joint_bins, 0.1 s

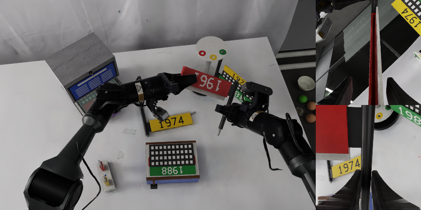R joints 6 76 -54 20 34 11, 349 -227 222, 65 25 -72, -16 -88 -44, 12. L joints -26 118 -98 84 -50 56, 414 -109 313, 23 -97 -11, 64 24 -73, 41. Camera 3 7 944, 47 -3 -88, -11 -99 -2

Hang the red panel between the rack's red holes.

128 128 128 128 128 128 0 128 129 127 129 126 127 0
